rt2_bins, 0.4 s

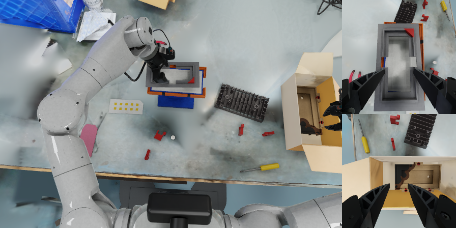R 379 -574 184, 1 16 -99, 100 -2 1, 43. L 541 60 208, 1 -36 -93, -100 -4 1, 80. Camera 99 18 1038, 31 2 -95, 5 -100 0

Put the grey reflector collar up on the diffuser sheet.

0 128 128 128 128 128 128 131 122 115 113 131 126 119 143
